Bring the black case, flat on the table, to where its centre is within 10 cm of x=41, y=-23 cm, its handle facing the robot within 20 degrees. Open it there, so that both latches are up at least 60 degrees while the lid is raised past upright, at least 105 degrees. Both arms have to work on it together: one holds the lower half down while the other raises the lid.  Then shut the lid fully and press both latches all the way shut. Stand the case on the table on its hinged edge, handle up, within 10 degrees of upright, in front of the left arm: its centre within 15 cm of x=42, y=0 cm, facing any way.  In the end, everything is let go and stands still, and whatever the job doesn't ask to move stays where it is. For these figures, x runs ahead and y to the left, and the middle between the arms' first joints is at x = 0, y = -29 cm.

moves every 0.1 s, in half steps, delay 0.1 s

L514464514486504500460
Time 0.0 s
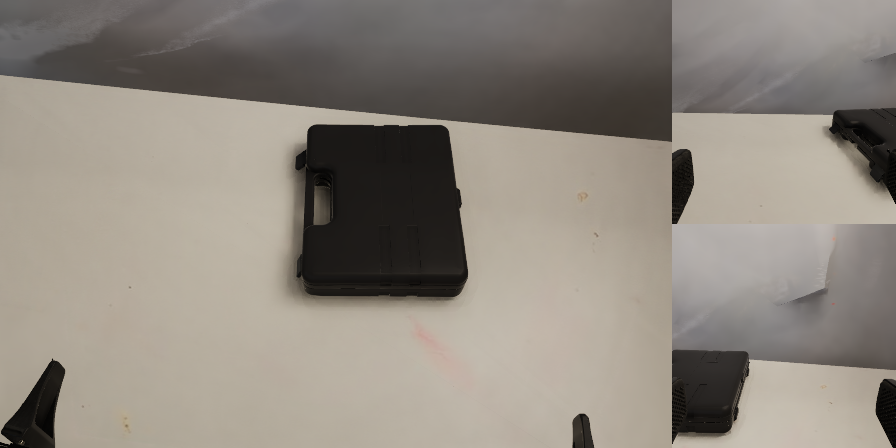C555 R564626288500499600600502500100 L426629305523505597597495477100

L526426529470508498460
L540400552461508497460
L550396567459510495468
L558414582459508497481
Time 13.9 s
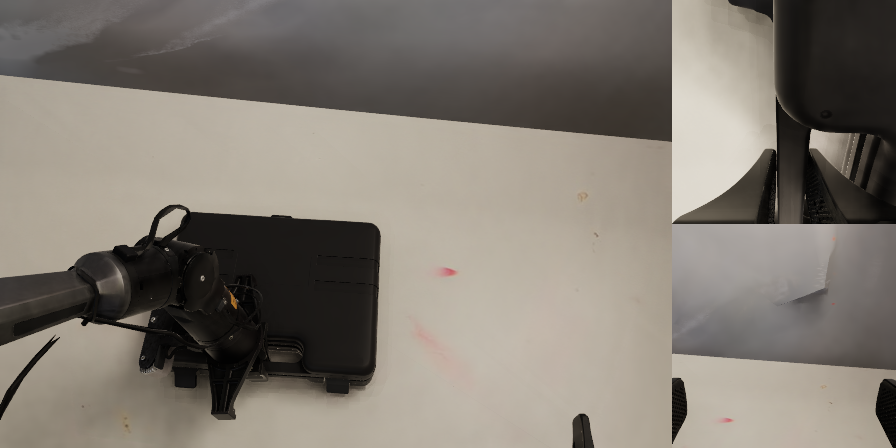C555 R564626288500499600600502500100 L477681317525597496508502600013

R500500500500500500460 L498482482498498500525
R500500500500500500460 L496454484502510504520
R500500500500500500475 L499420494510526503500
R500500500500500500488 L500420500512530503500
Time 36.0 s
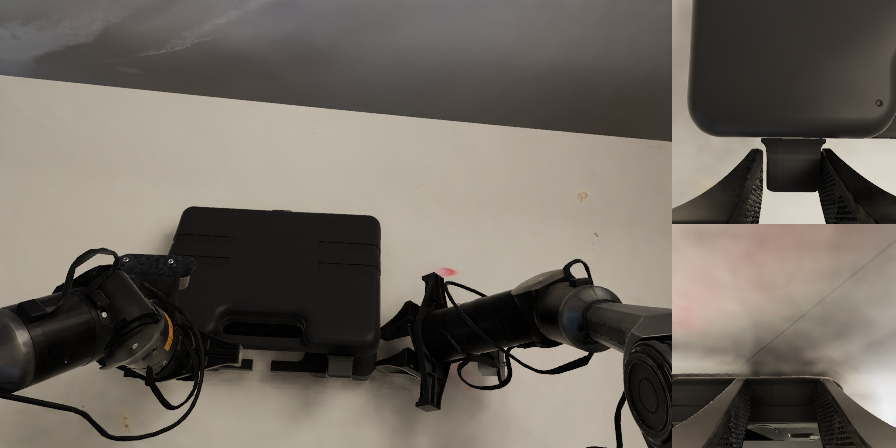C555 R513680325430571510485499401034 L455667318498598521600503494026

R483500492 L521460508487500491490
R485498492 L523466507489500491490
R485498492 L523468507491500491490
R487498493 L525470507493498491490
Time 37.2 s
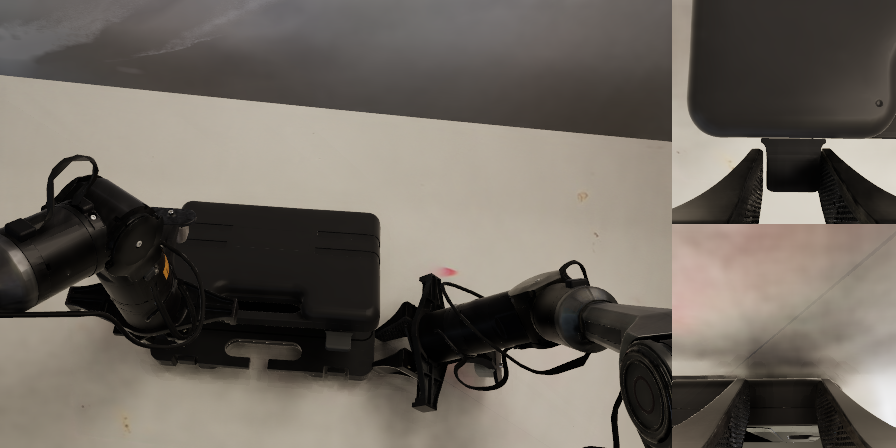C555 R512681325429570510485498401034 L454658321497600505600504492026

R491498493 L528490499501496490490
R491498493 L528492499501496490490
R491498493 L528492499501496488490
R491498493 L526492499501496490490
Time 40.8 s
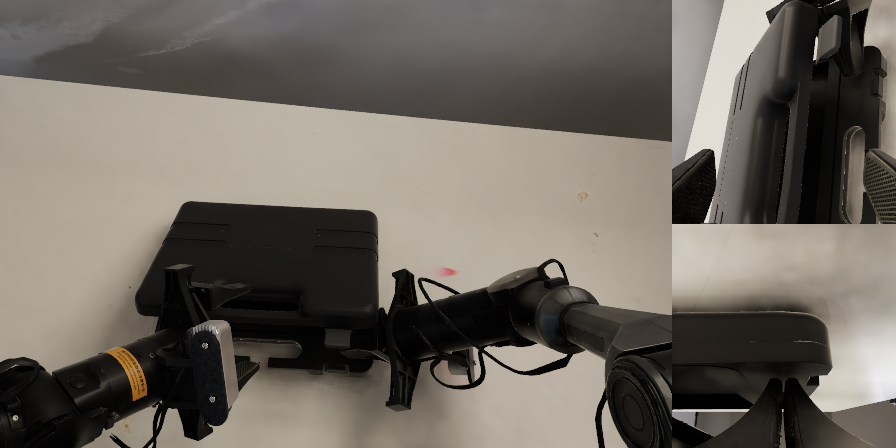C555 R503675323424565508488498401000 L480647319559554560506572430076

R526540499496504486500 L512538531529518521500
R526542499496504486500 L505558546516508516500
R526542499496504486500 L499560544508502513500
R526540499497504488500 L498554555505498511500
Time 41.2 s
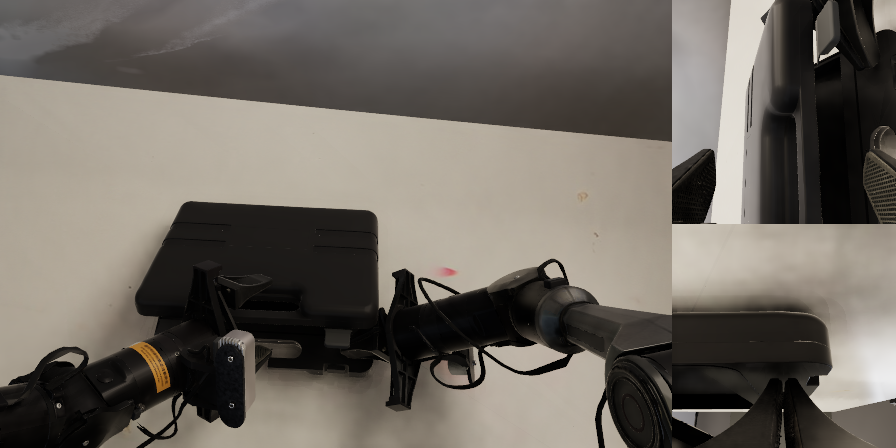C555 R503675323424565508488498401000 L483652325560549563496581441076

R526540499497504488500 L499552563505498511500
R526542499496504486500 L497540547505498509500
R526542499496504486500 L496532535503500510500
R526540499496504486500 L495526525503500510500
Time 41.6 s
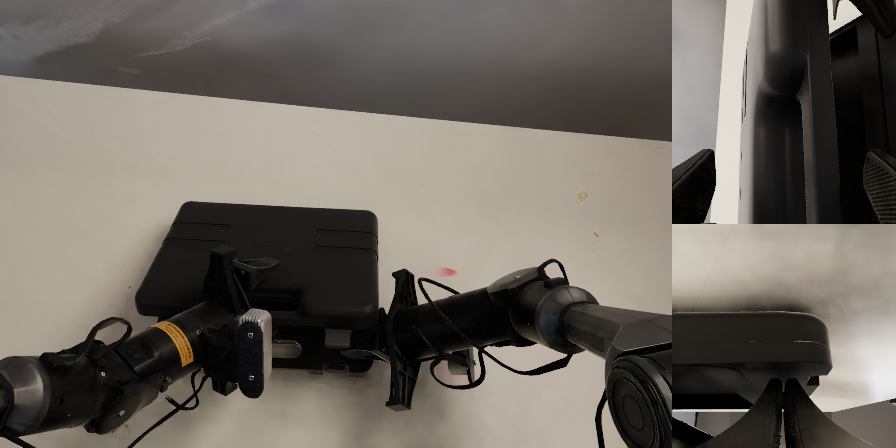C555 R503675323424565508488498401000 L485658334557549566495582443076

R526542499496504486500 L493510523501500508500
R526540499496504486500 L490496519499500508500
R526540499496504486500 L488472522497498508500
R526540497496504486500 L491454523495496511500
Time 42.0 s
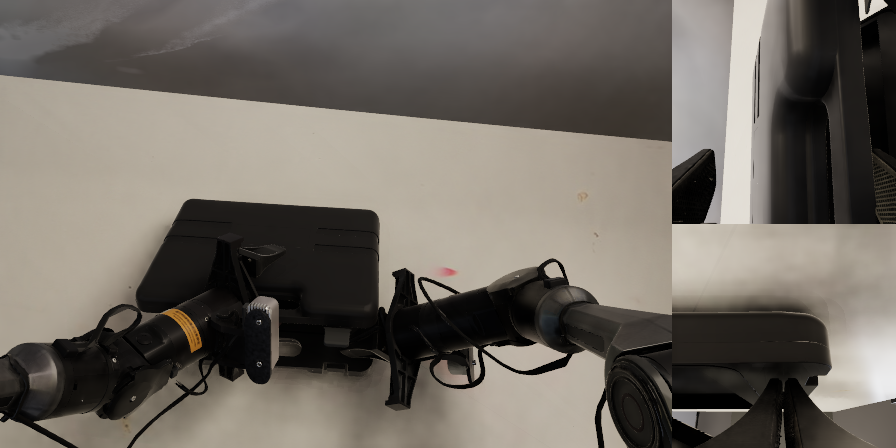C555 R503675323424565508487498401000 L486656338556548567495583445076

R526540497496502486500 L490458519495498511500
R526542497496502486500 L491454523497498510500
R526542497496504486500 L494438535499498508500
R526540497496504486500 L494442533503498508500
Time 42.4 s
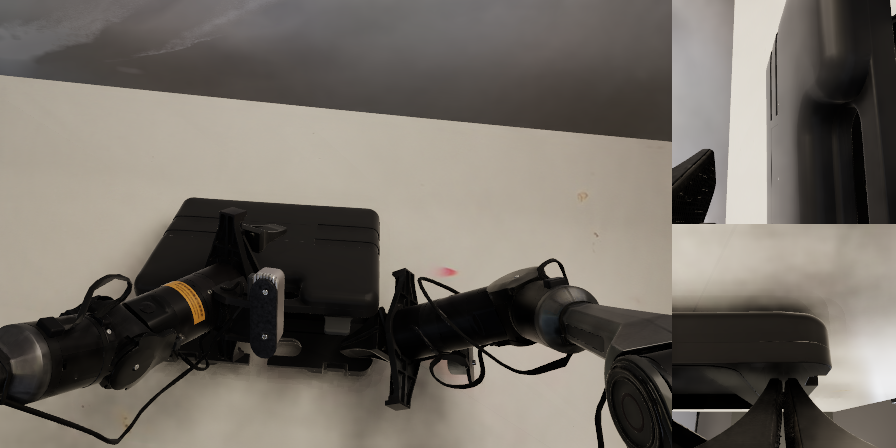C555 R503675323424565508487498401000 L486650341553553566494581441076

R526540497496502486500 L497436543503496506500
R526542497496502486500 L498434551503496508500
R526540497496502486500 L497444545503498508500
R526540497498502486500 L498450555503496508500
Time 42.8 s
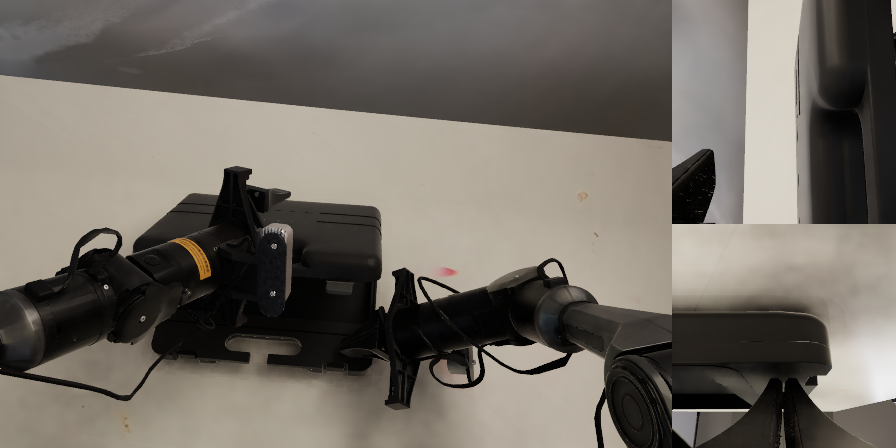C555 R503675323424565508487498401000 L487642347550555567493580440077

R526542497496502486500 L500450568501494506500
R528542495496502486500 L497456563503494506500
R526538495497504488500 L494458571503494506500
R524538495497502488500 L495464577501494508500
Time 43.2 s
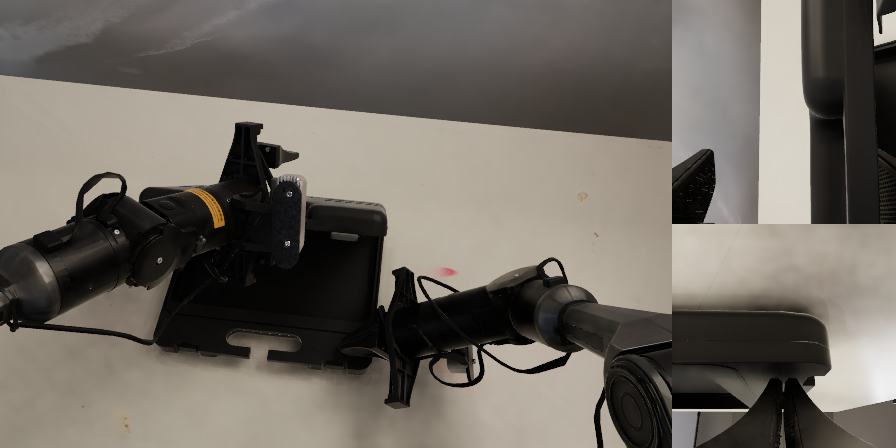C555 R503675324424565509487498401000 L490636355548557567492578438077

R523538493497502488500 L494472567501494508500
R523538493497502488500 L493482573499494508500
R523538493497502488500 L491492582497492510500
R523538493497502488500 L488496570499494510500
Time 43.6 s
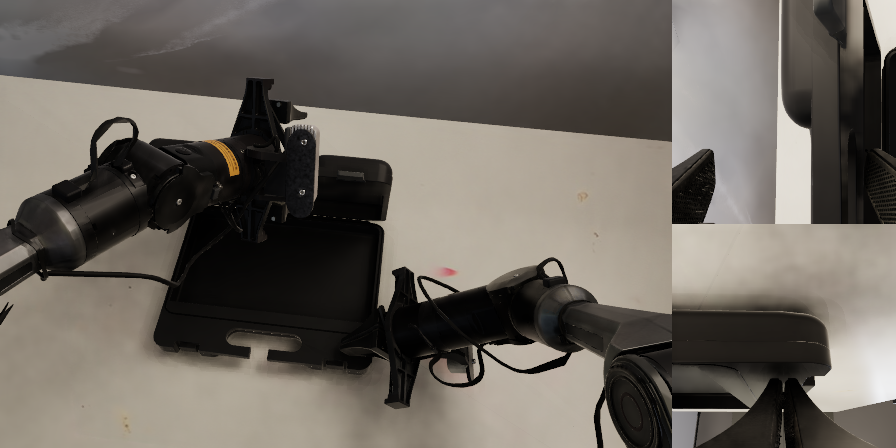C555 R503675324424565509487498401000 L492631366545558567493578437077

R523538493497502488500 L487508574497494510500
R524538495497502488500 L485518580495494511500
R526538495497502488500 L482520569495496511500
R523538493497502488500 L480530571495496513500
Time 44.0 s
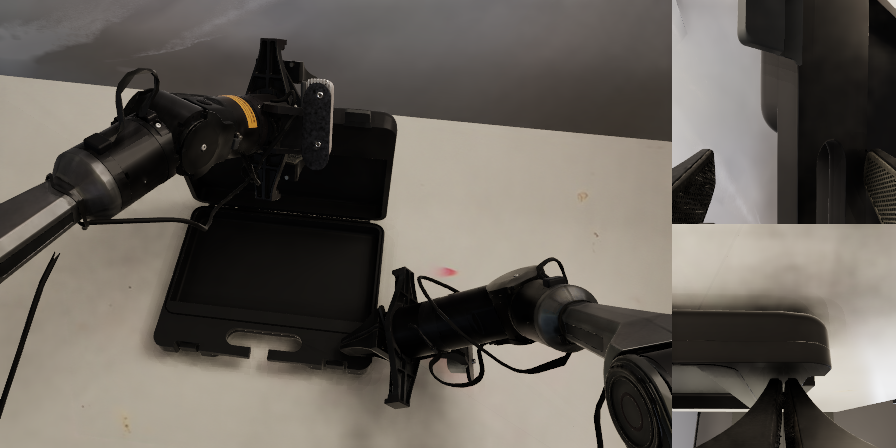C555 R503675324424565509487498401000 L494629378543559568494577437077

R523538493497502488500 L481536577493494513500
R523538493497502488500 L479536565493494513500
R523538493497502488500 L479542565492494515500
R523538493497502488500 L477546561492494515500
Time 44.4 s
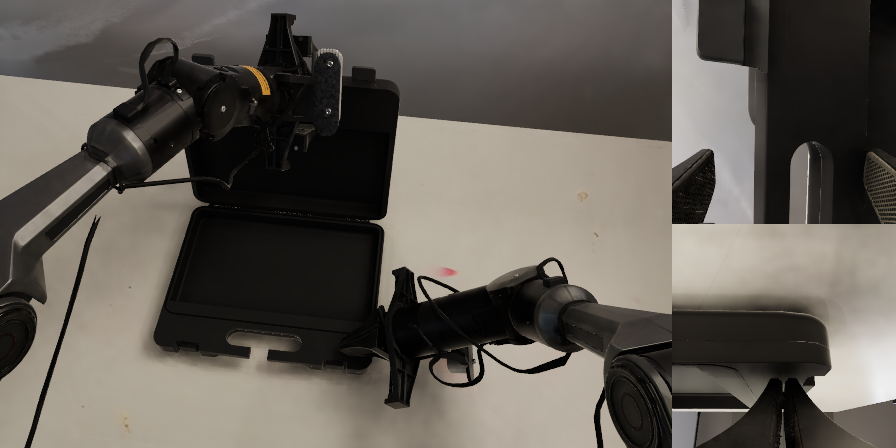C555 R503675324424565509487498401000 L496630388542560568494577436077

R523538493497502488500 L477546561492494515500
R523538493497502488500 L473542541491494513500
R523538493497502488500 L470540536493494513500
R523538493497502488500 L470536534495496513500
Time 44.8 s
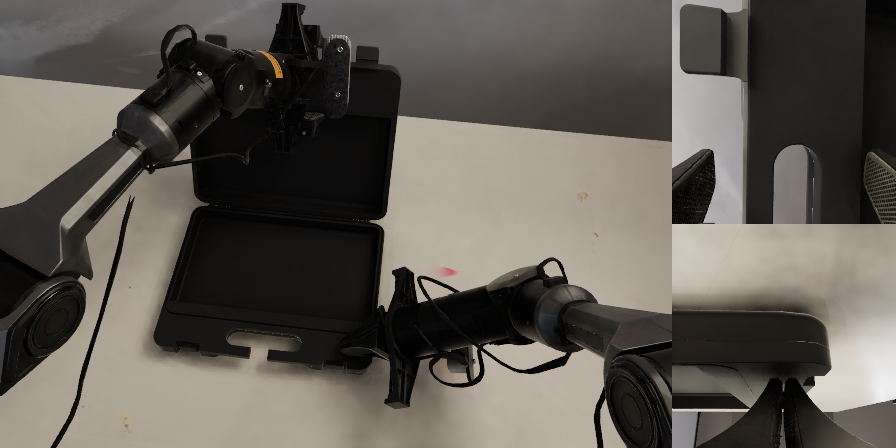C555 R503675324424565509487498401000 L497634396540562567493575435077

R524538495497502488500 L470534534497496510500
R523538493497502488500 L469530530497496510500
R523538493497502488500 L471526526499496510500
R523538493497502488500 L471522524499496510500
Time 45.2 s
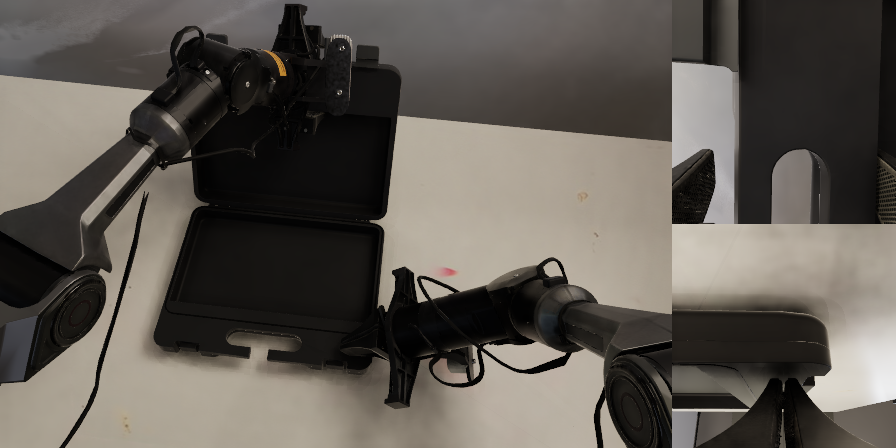C555 R503675324424565509487498401000 L497638401539563567493575434077

R523538493497502488500 L473520523499496510500
R523538493497502488500 L471522524499496510500
R524538495497504488500 L468522522497496510500
R526538495497502488500 L468520518497496510500
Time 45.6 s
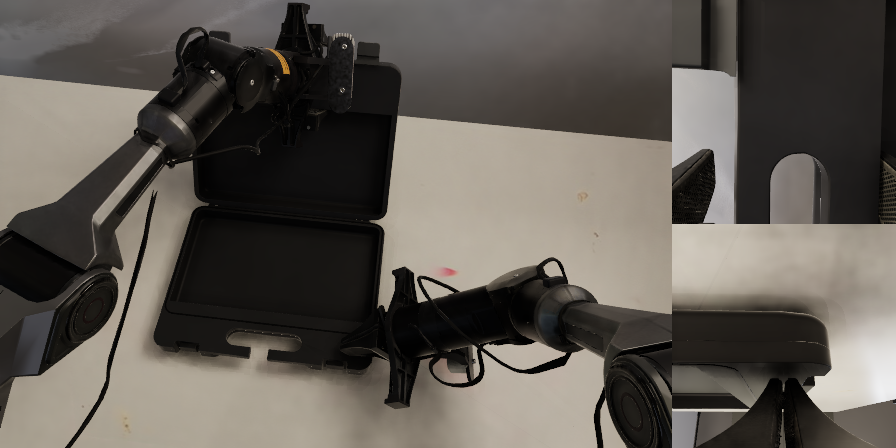C555 R503675324424565509487498401000 L498639403539562568493575435077

R525538493497502488500 L467518514497496510500
R523538493497502488500 L467516510497496510500
R523538493497502488500 L467516510499496510500
R523538493497502488500 L467516508499496510500
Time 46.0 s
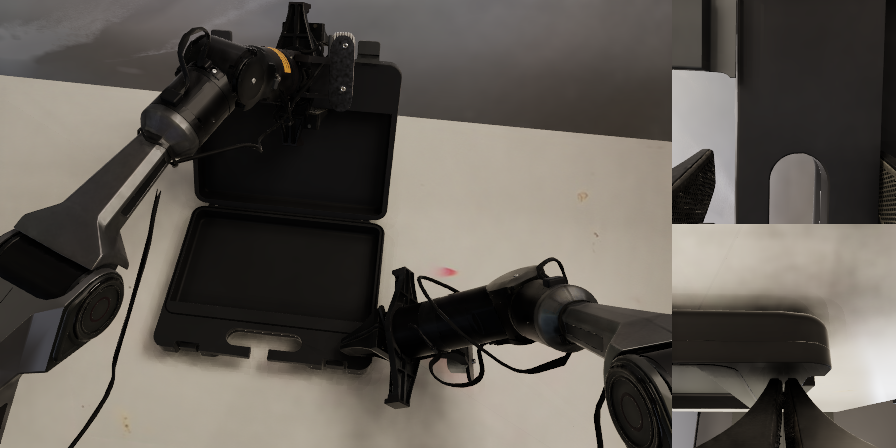C555 R503675324424565509487498401000 L498639404539562568493575434077

R523538493497502488500 L467516508497496510500
R523538493497502488500 L471512507499496508500
R523538493497502488500 L479508507499498506500
R523538493497502488500 L488506501
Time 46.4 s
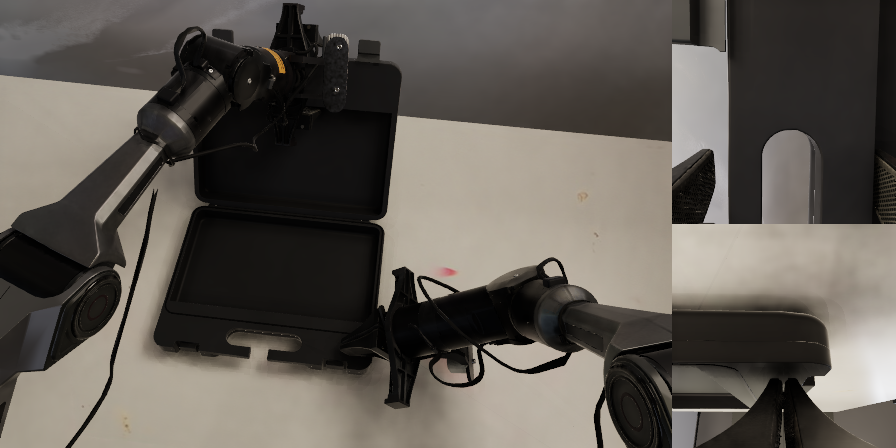C555 R503675324424565509487498401000 L495640405537564568492575434077

R523538493497502488500 L496502498
R523538493497502488500
R523538493497502488500
R523538493497502488500
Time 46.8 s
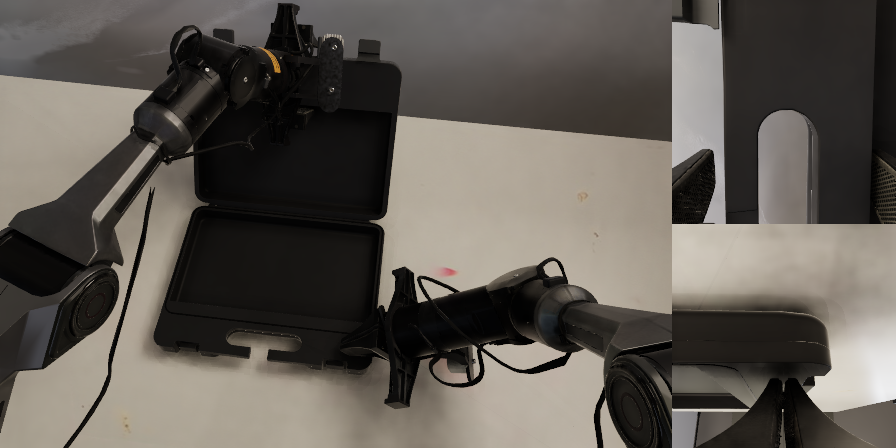C555 R503675324424565509487498401000 L494641405535564568491574434077

R523538493497502488500
R523538493497502488500
R523538493497502488500
R523538493497502488500
R524538495497502488500
R524538495497502488500 L503516490496500502500
R523538493497502488500 L503534477491500507500
R523538493497502488500 L503526471491500505500
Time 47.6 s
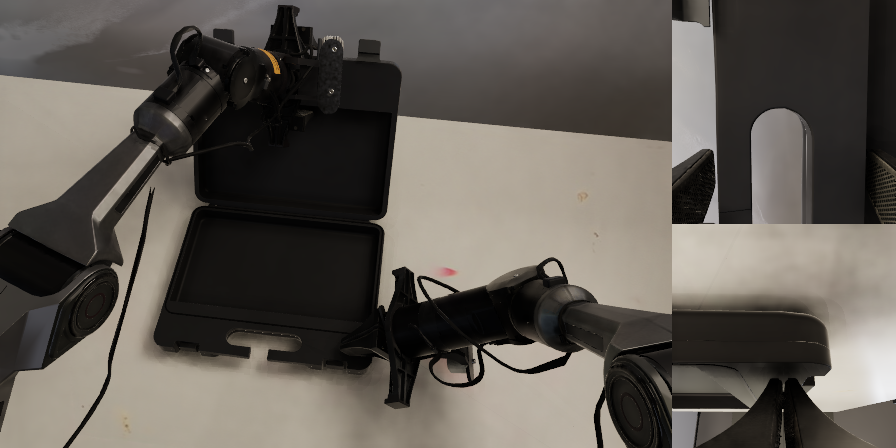C555 R503675324424565509487498401000 L493643404534566567490573433077

R523538493497502488500 L502506470
R523538493497502488500 L500488446
R526538495497504488500 L501480425494504501500
R526538495497504488500 L503480421492504501500
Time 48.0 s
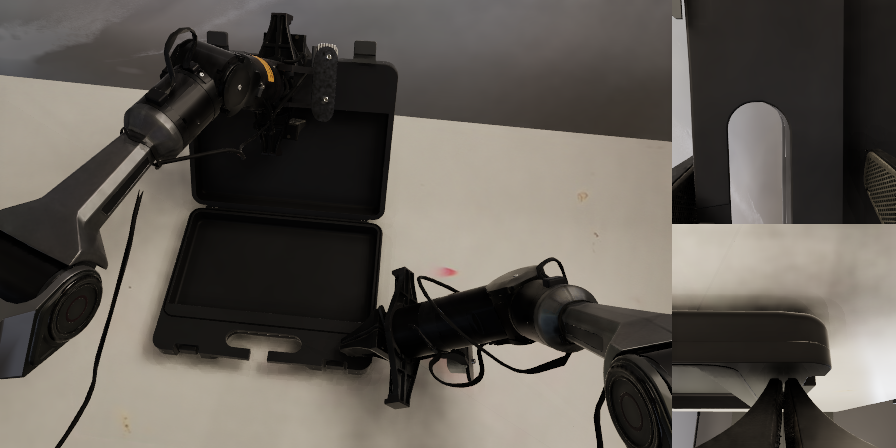C555 R503675324424565508487498401000 L491641400533567566490572432077

R523538493497502488500 L506484415490504501500
R524538495497502488500 L503488409490504499500
R523538493497502488500 L504492413490504499500
R523538493497502488500 L503498409490504499500
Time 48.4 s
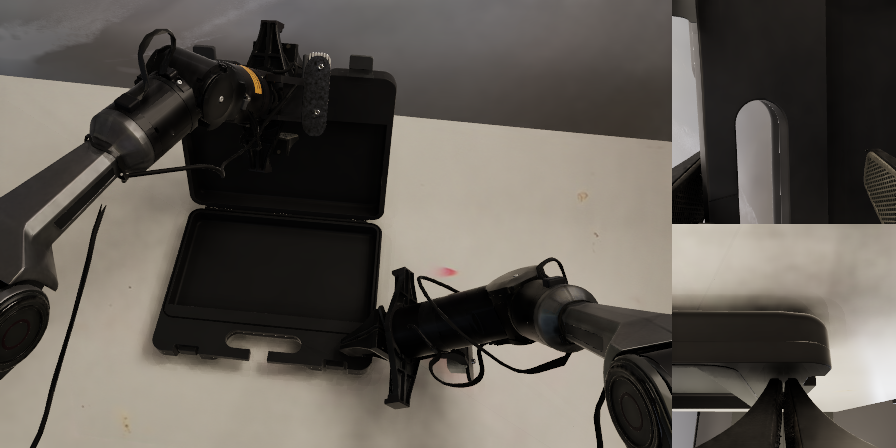C555 R503675324424565508487498401000 L489636388534569564489570430077

R523538493497502488500 L501504407490504499500
R523538493497502488500 L502508411490504499500
R523538493497502488500 L499516409488504499500
R523538493497502488500 L499522407488502499500
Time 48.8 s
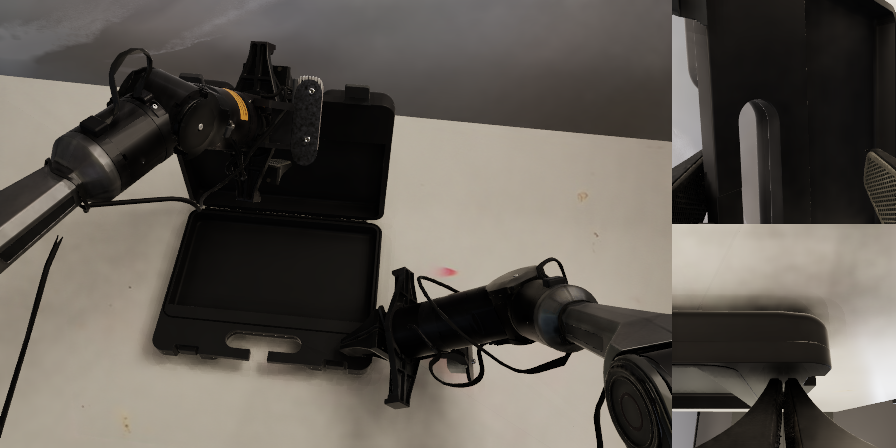C555 R503675324424565508487498401000 L488633375535571561488568428077

R523538493497502488500 L500524411488502499500
R523538493497502488500 L498532412488502497500
R524538495497502488500 L495538410488502499500
R524538495497502488500 L496540416488502499500
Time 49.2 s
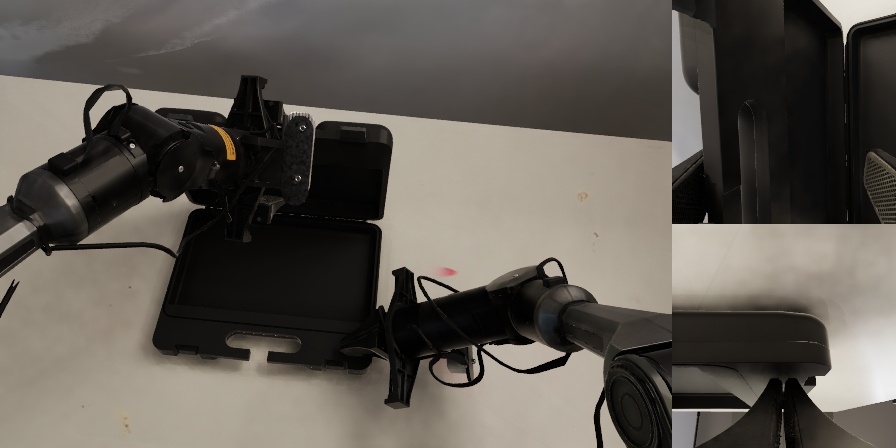C555 R503675324424565508487498401000 L487634361536573558488565425077

R530508498497506488500 L494546416486502500500
R535478504497508488500 L492548416486502502500
R535462506497510488500 L493546422486502502500
R553466504499508492500 L493550422486500500500
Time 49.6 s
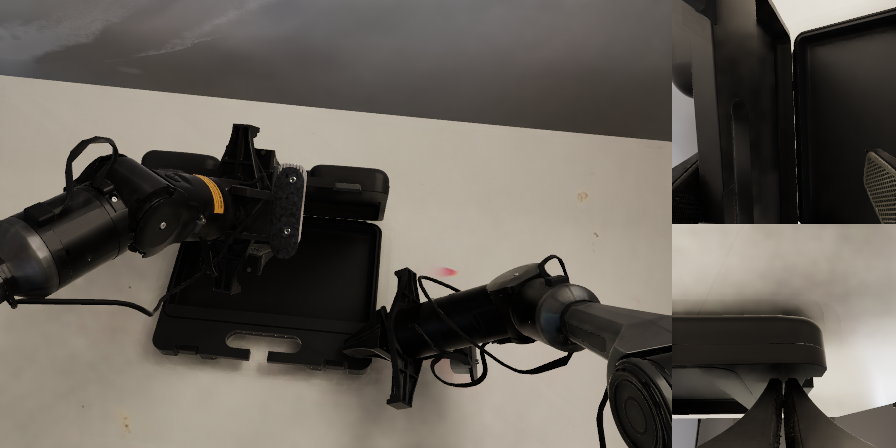C555 R505675323427568508486497401000 L485639348537576553487561422077

R565468502 L491552423484500502500
R564472498 L492548428486498502500
R547472490508490499500 L492554430484498502500
R527470487513480494500 L492560432484498502500
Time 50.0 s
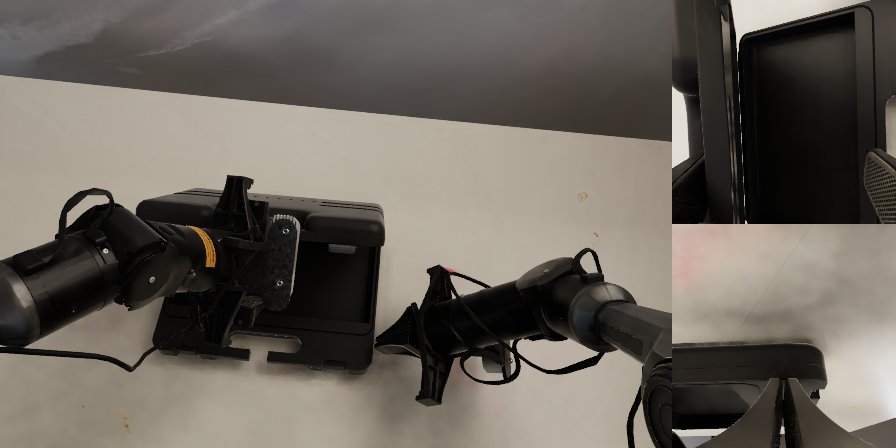C555 R514674324431572510482496402000 L483647336536581547487554417077

R515468488515476492500 L493556440486498502500
R513468490517474490500 L493562442486498502500
R513466492517472488500 L496566446486498504500
R511464495517474490500 L496564452488498503500
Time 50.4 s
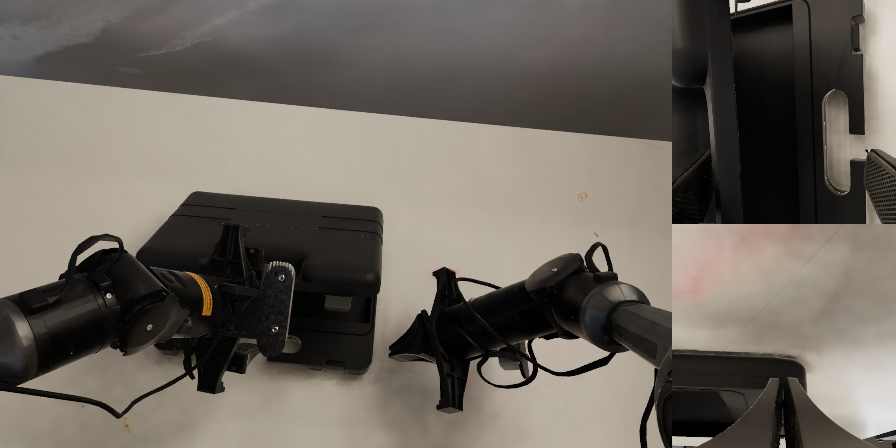C555 R518674321436576506493502400000 L481656326534585540486547413077

R509464493519474488500 L497572458488498503500
R509466491519472488500 L498584462487498506500
R507466493519474488500 L498582466487498506500
R511466495520470486500 L499576472491498505500
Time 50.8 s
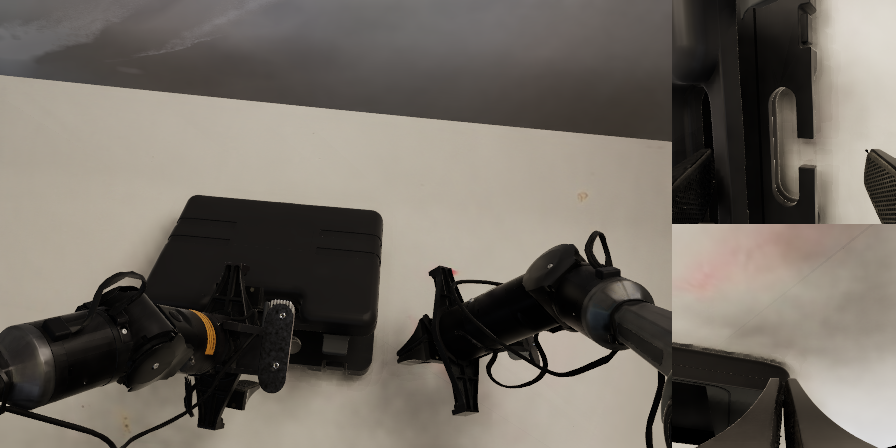C555 R520673319442581503507508401000 L480666320531588535486541410077

R513466492522466483500 L500566480492498503500
R513466494522466483500 L501516490
R511468493520470484500 L502466498
R509470495518472486500 L502432504
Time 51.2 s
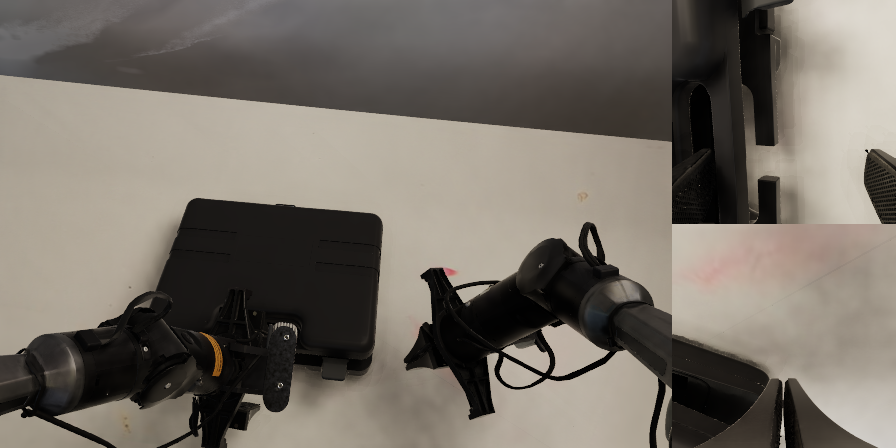C555 R523672317450587501524515404000 L479673317529590532486537408077

R507470495518474486500 L503414510498500502500
R508470497520474486500 L501412510
R506470497520474486500 L497414512496498504500
R505470495520474486500 L500430532493498505500
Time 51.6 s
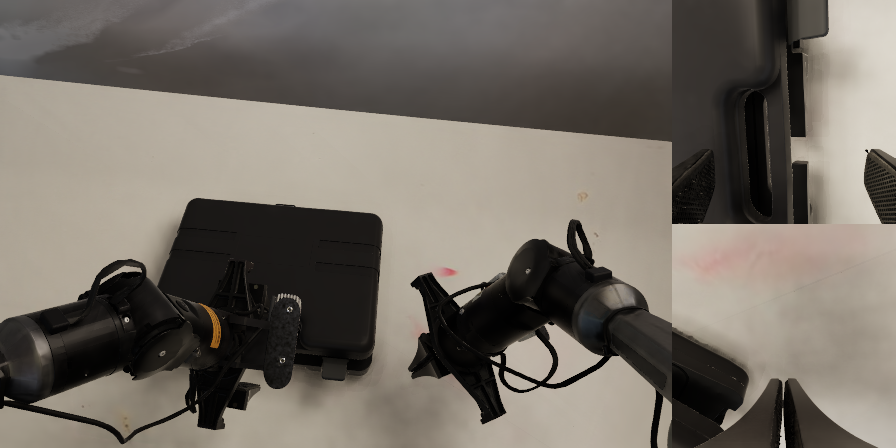C555 R524671315458591500539518410000 L481660319528590532485537408077

R505472493520474486500 L504444552491498507500
R505474493518476486500 L507456562491498507500
R505478489516476486500 L508476570489498509500
R503480488516476484500 L509490573487498512500
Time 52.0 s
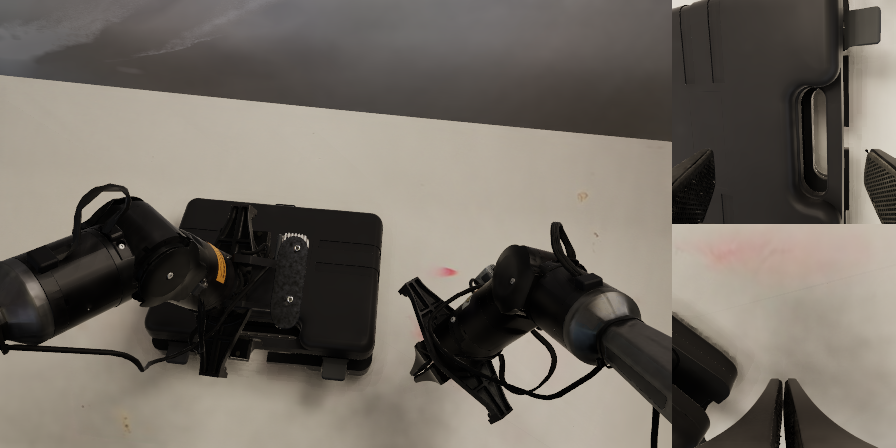C555 R524670313466594502553520418000 L482649328526592530486534407077

R503480488516476484500 L509496579487498512500
R501478488518476484500 L509504579489498509500
R498478486516478486500 L510510581491498509500
R498480486516478486500 L510514581491498507500
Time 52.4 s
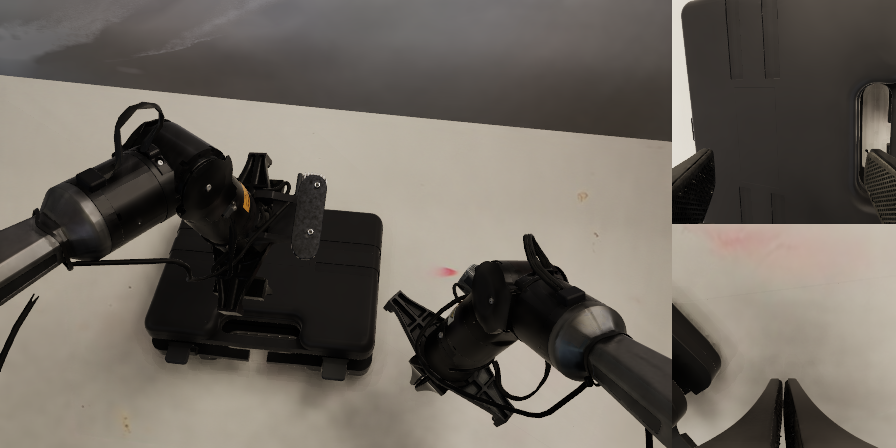C555 R524670311475597504567520428000 L484647342521594526486529405077

R497480488516478486500 L509524579493498507500
R495480489516478484500 L509534577495498505500
R495480489516478484500 L509540575496500504500
R491482489518478484500 L507558562493500507500
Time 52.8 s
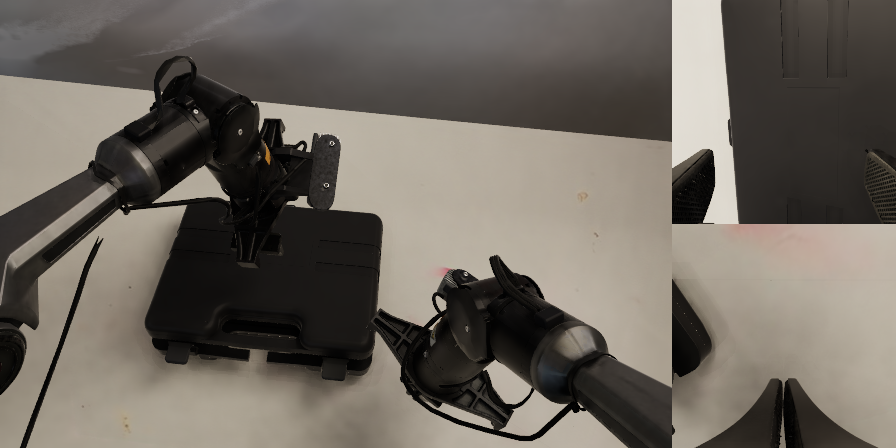C555 R522669308484598508578518440000 L486651356517595524486527405077

R487482491518478484500 L505574546491498507500
R485482494516480486500 L502580532489498509500
R474484499518476484500 L500578518489498509500
R460486503520472482500 L497572508489500509500
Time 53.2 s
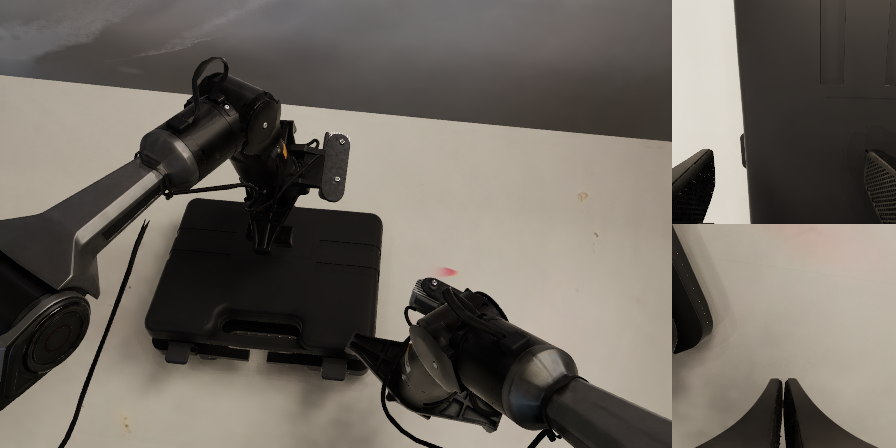C555 R520670306492599514587514452000 L488662364514597520486522404077

R443492513522472481500 L496560496493500505500
R434494522520474484500 L495550491
R438492523518480486500 L494546487
R460488519513488492500 L497536490
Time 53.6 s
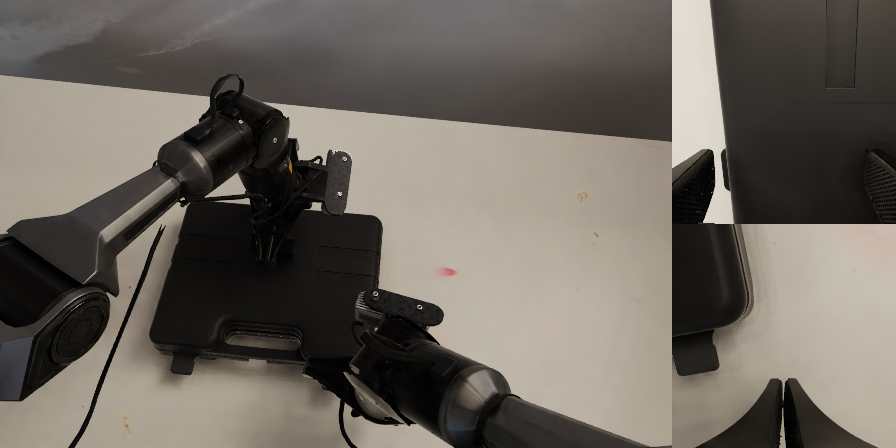C555 R511671307500598522595507469000 L487669363512598517485519403077

R470486516509492493500 L496544486
R474486515509494493500 L494550485495500505500
R476486517509494493500 L494556481495500505500
R479486513507494495500 L492560481493500505500
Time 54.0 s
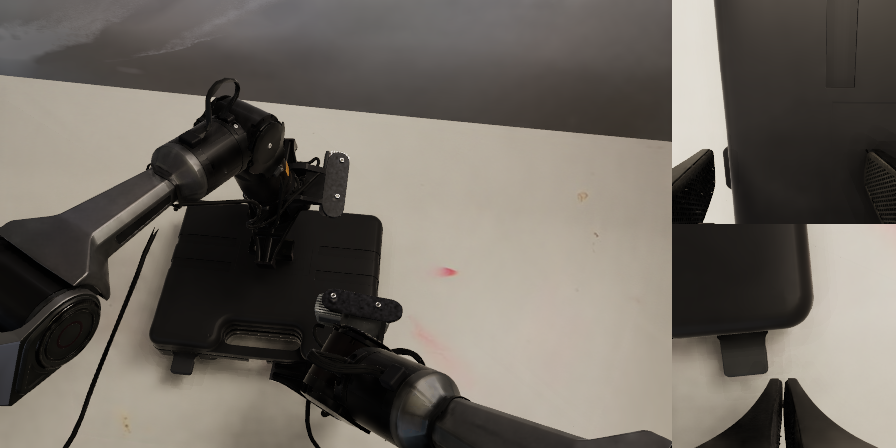C555 R504673309502596527597504477000 L487668363514597520486522403077

R485484510505496495500 L491564479493500507500
R489484509505496495500 L491566477491500507500
R489484509505498495500 L491570475489500507500
R489484511505498495500 L491574473489500507500
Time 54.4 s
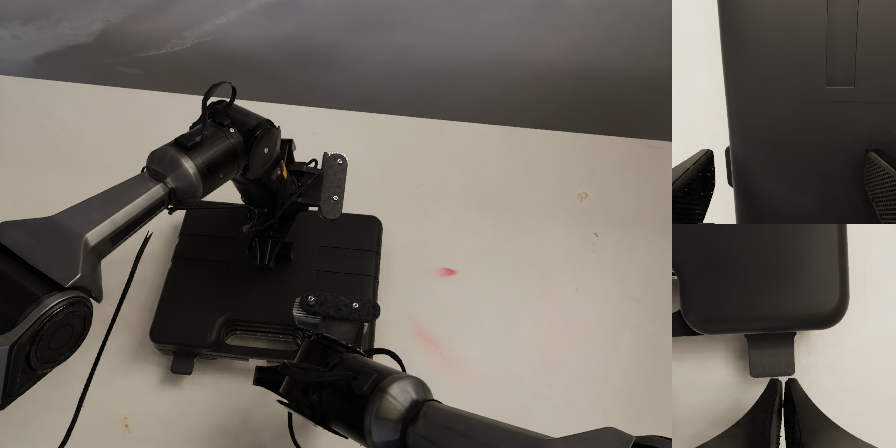C555 R500674309503596529598502481000 L487668363515596522486524404077

R489482511505498495500 L491576473487500510500
R497482508 L491576473487500510500
R501480508 L491576473485500510500
R505480507 L491576473485500510500
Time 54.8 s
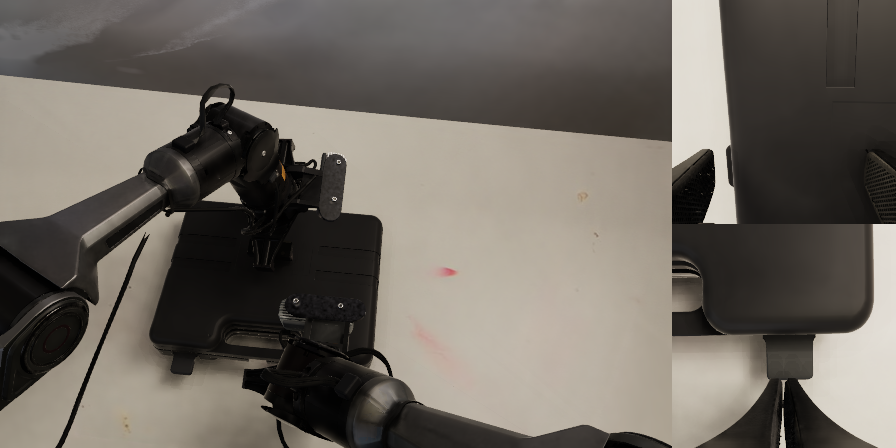C555 R498674310505595531599500484000 L487668363516596523487525404077

R505478507 L491576473485500510500
R507478505 L491576473485500510500
R507480505 L491576473485500510500
R505482505 L491576473485500510500
R501482506 L491576473485500510500
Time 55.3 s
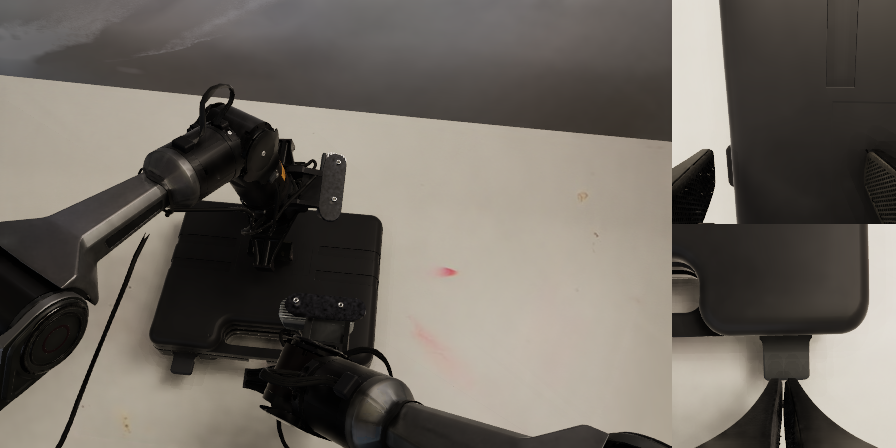C555 R499674310506595531599499483000 L487668363516596523487525404077

R500486504 L491576473485500510500
R500494502 L491576473485500510500
L491576473485500510500
L491576473485500510500
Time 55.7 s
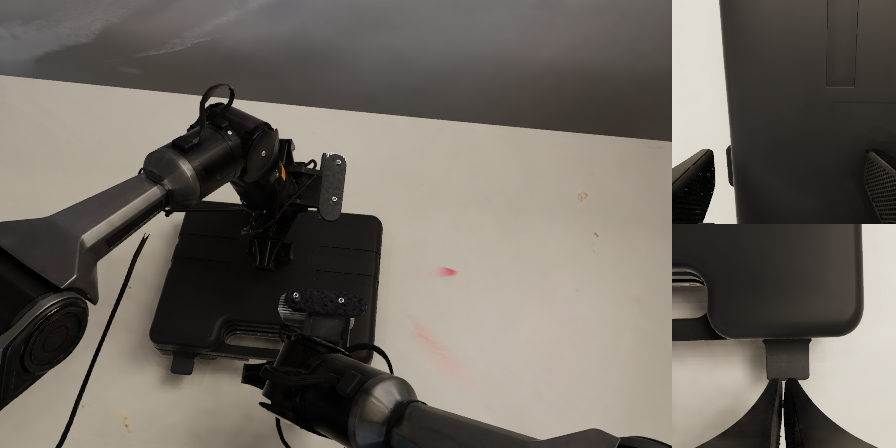C555 R498672311505595532599500483000 L487668363516596523487525404077

L491576473485500510500
R504516498508496499500 L491576473485500510500
R507532495516494498500 L491576473485500510500
R505550495514494498500 L491576473485500510500
R498562496508494501500 L491576473485500510500
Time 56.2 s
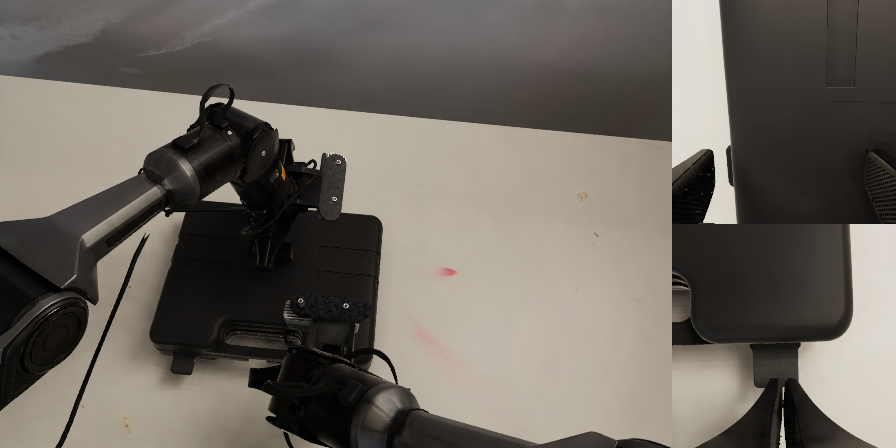C555 R500674311507593536599499483000 L487668363516596523487525404077

R496548498 L491576473485500510500
R498544496 L491576473485500510500
R500544496 L491576473485500510500
R500542498 L491576473485500510500
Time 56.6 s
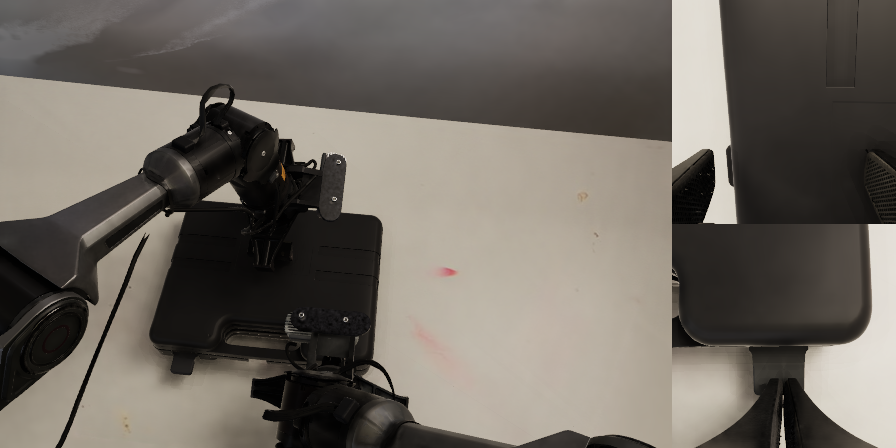C555 R500679312505591540599501485000 L487668363516596523487525404077

R502538500 L491576473485500510500
R502530502 L491576473485500510500
R505526505 L491576473485500510500
R507520511 L491576473485500510500
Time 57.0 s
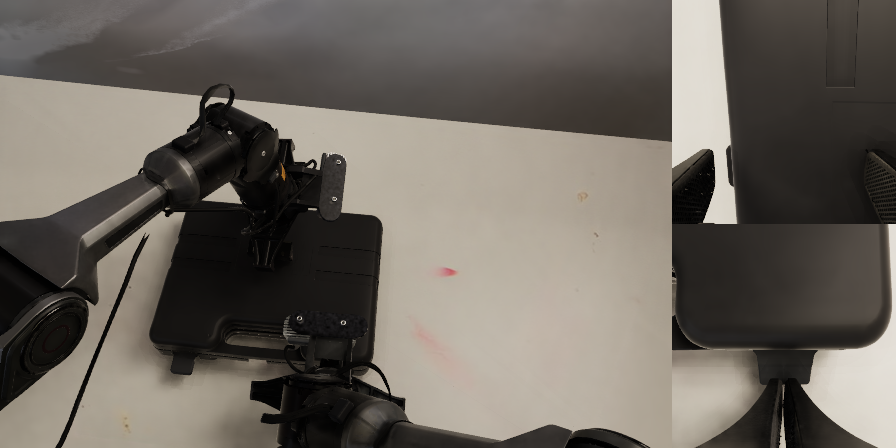C555 R499681312505591540599501486000 L487668363516596523487525404077

R508516517 L491576473485500510500
R508514517 L491576473485500510500
R506510519 L491576473485500510500
R505508522 L491576473485500510500
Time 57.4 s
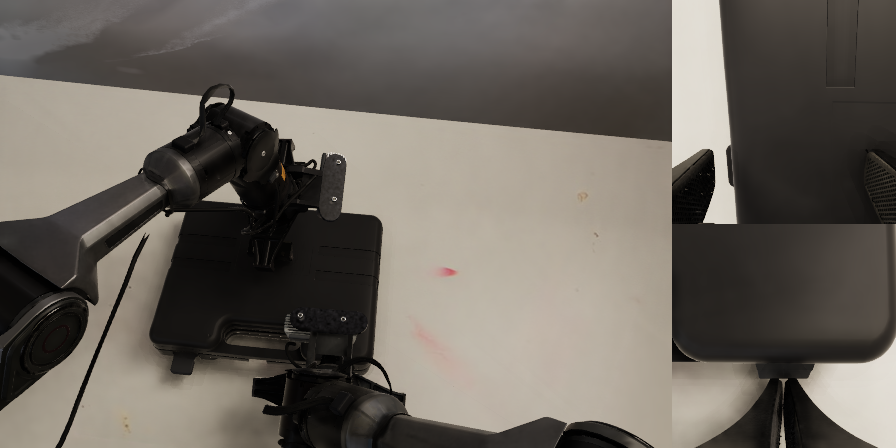C555 R500682314505592540599501487000 L487668363516596523487525404077

R505506522 L491576473485500510500
R505506522 L491576473485500510500
R505504524 L491576473485500510500
R504504520 L491576473485500510500
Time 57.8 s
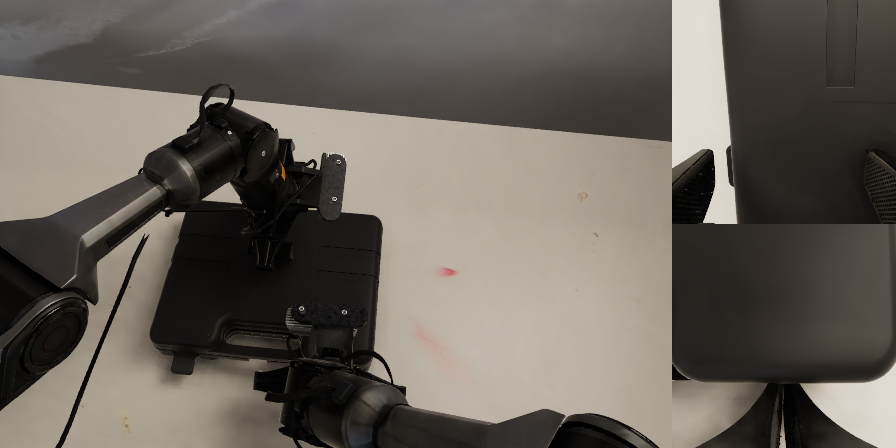C555 R500683315505592539599500487000 L487668363516596524487526404077

R502504518 L491576471485500510500
R502504514 L491578471483500512500
R502504514 L491578471483500512500
R502504514 L490576469483500512500
R502504514 L490576469483500512500
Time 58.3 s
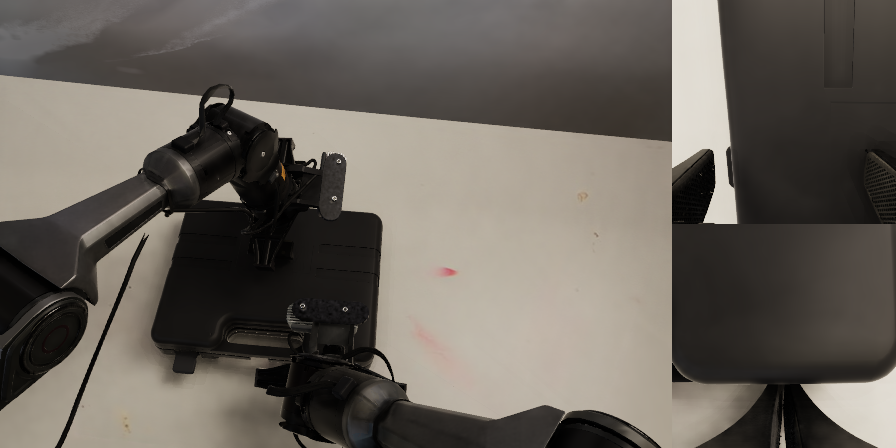C555 R500683316505592539599500486000 L487668364516596524487526404077

R501504512 L490578469483500512500
R503502508 L490578467483500512500
R503502506 L490578467481502512500
R501500506 L490578467481502512500
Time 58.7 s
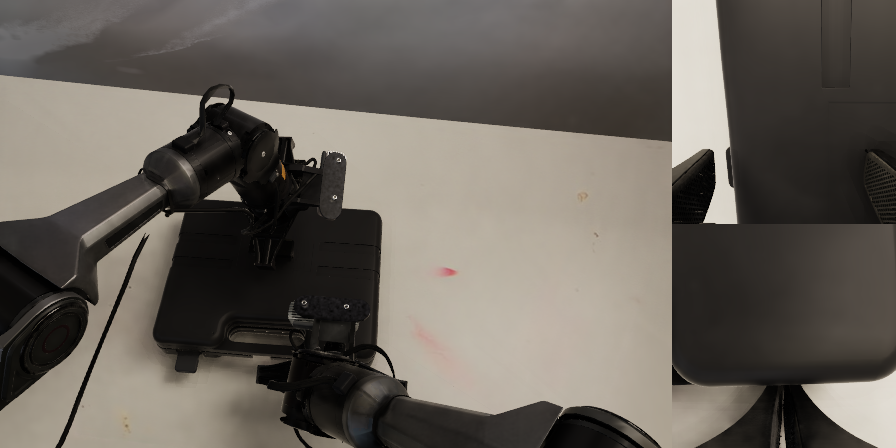C555 R501683317505592538599500486000 L487668364516595525487527405077

R501500506 L490578467481502512500
R478474486 L490578467481502512500
R454446467 L490578465481502512500
R424444469500492502500 L490578467481502512500
R408454473500484502500 L490578467481502512500
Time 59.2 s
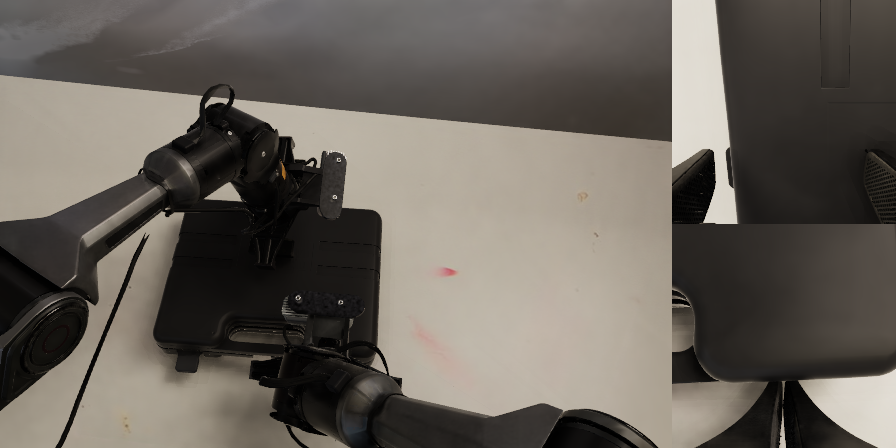C555 R497679317505592539599500485000 L487668364516595525487527405077

R415476476498482498500 L490578465481502512500
R417492480496482496500 L490578465481502512500
R417498480493482495500 L490578467481502512500
R419500479494482497500 L490578465481502512500
